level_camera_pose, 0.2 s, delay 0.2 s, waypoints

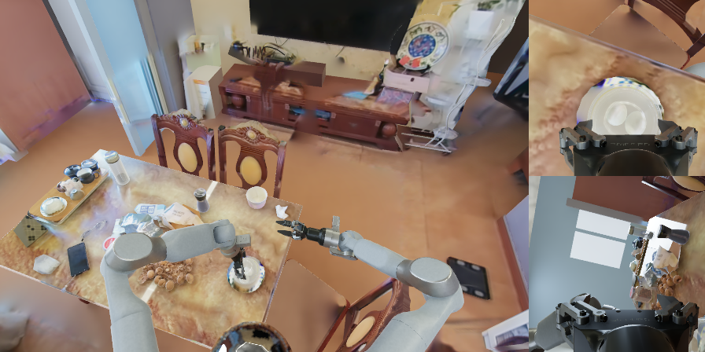R 60 964 628, -96 4 28, 10 97 21, 100. L -69 1184 552, 27 96 1, 4 -1 -100, 97. Camera 1263, 1 73 68, 100 -1 0
R515741407404504528510597521100 L483796388527596501504499400097

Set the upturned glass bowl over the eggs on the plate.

R515741407404504528510597521102 L483797389527596501505500400075
